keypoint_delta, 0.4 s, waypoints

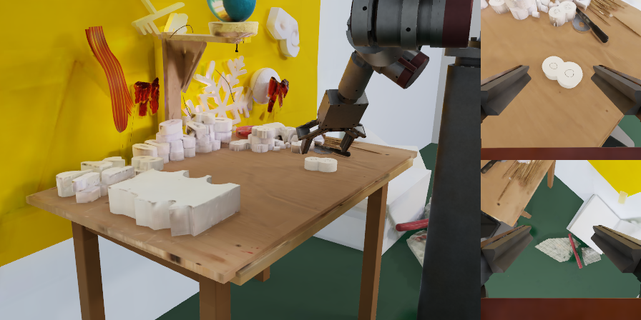R 496 103 1463, -21 96 18, 5 -17 98, 82. L 195 316 1113, -11 76 65, 99 0 16, 83. Camera 366, 0 29 96, 100 0 0

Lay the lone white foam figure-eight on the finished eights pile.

R500500500500500500500500500 L505504515498500502498501498
